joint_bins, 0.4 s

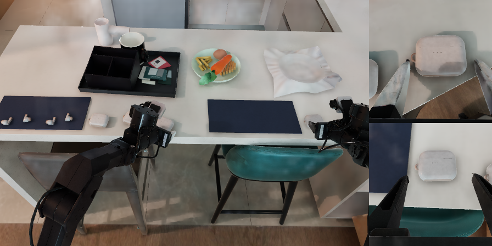R joints -12 133 -97 2 14 -11, 576 -412 52, 81 9 -57, 11 -99 1, 79. L joints -22 139 -93 -7 -1 -2, 549 105 11, 76 -31 -58, -38 -93 0, 79. Camera 5 15 751, 61 2 -79, 6 -100 2

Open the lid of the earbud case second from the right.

128 128 128 128 128 128 202 128 118 137 129 128 128 202
